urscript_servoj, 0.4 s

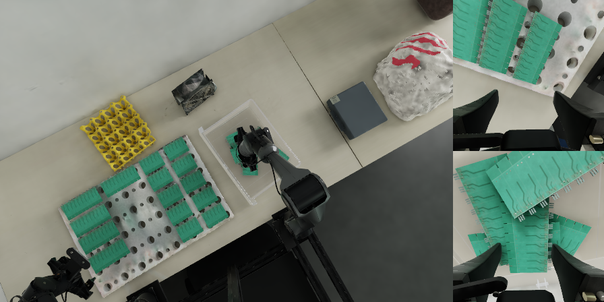R joints 3 104 -53 11 42 96, 303 -258 41, 3 12 -99, -98 20 -1, 74. L joints 30 84 -49 0 61 97, 203 407 128, -1 -1 -100, -92 -38 1, 82. Camera 194 -121 1111, 13 -8 -99, -48 -88 0
servoj([0.0548, 1.8155, -0.9296, 0.1864, 0.7320, 1.6722]) # right
rq_move(65) # right
servoj([0.5165, 1.4595, -0.8522, -0.0084, 1.0686, 1.6971]) # left
rq_move(44) # left

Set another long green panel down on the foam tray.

servoj([0.0553, 1.8170, -0.9320, 0.1855, 0.7324, 1.6731]) # right
rq_move(125) # right
